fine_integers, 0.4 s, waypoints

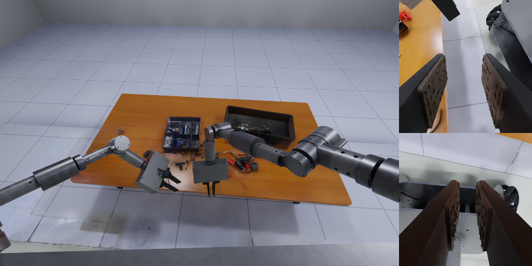R 456 -58 77, -39 -4 -92, 10 -99 0, 13. L 464 96 137, -18 -69 -70, -97 25 0, 29. Base. Camera 88 -4 896, 66 -1 -75, -2 -100 -1
45583,-5761,7651,30547,1579,-6290,1294,46445,9626,13701,14955,-19230,6277,2937,0,0,0

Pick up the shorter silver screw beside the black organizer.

45573,-5775,7646,30555,1588,-6314,1328,46471,9652,13695,14957,-19227,6277,2818,2019,-2,0
